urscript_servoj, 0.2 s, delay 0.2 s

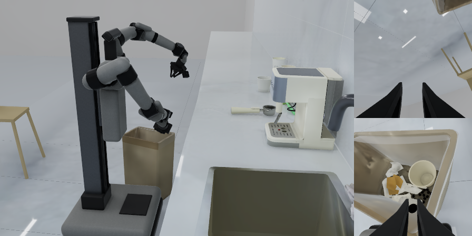R joints -22 -21 -92 -56 47 30 -5, 180 343 -268, -20 68 -70, 93 -10 -35, 10. L joints -100 72 -112 -74 1 33 -87, 225 588 33, -48 26 -84, -69 -71 17, 23. Camera 484 -1691 573, -9 93 -34, 99 10 0
servoj([-0.3870, -0.3741, -1.6084, -0.9833, 0.8135, 0.5312, -0.0922]) # right
rq_move(227) # right
servoj([-1.7522, 1.2652, -1.9470, -1.2867, 0.0203, 0.5704, -1.5267]) # left
rq_move(189) # left

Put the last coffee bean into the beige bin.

servoj([-0.1634, -0.5111, -1.7540, -0.7810, 0.7286, 0.4194, -0.0105]) # right
rq_move(248) # right
rq_move(185) # left
